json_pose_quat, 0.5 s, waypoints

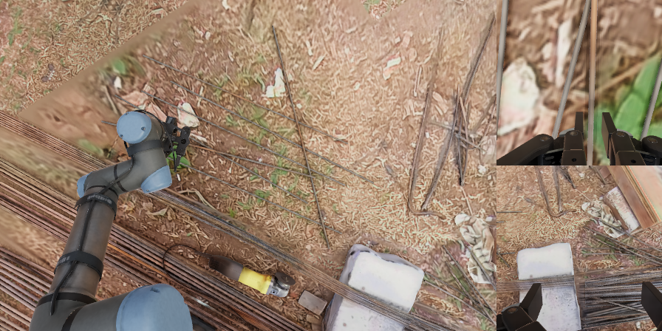R 366 -304 517, 47 1 -88, 2 -100 0, 88. L 531 618 42, 0 -1 -100, -97 -24 0, 19. Camera 594 280 1059, -2 8 -100, 47 -88 -8
{"right": {"position": [0.366, -0.304, 0.517], "rotation": [0.004, -0.970, -0.009, -0.244], "gripper": 0.088}, "left": {"position": [0.531, 0.618, 0.042], "rotation": [0.003, 0.786, -0.618, 0.003], "gripper": 0.019}}

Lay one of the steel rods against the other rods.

{"left": {"position": [0.532, 0.617, 0.015], "rotation": [0.004, 0.786, -0.618, 0.004]}}
